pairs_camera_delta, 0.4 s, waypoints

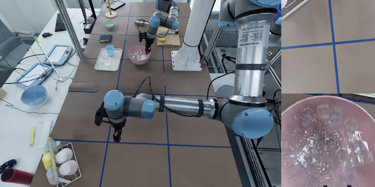R 54 -382 1403, -18 53 83, -9 -85 52, 35. L -107 202 822, -2 59 81, 12 -80 58, 88. Camera 1017, -1 -58 -82

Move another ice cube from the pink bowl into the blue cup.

R: position x=-2 y=+3 z=+6 rotation rx=-0.4 ry=+0.0 rz=+0.0 grip=-35
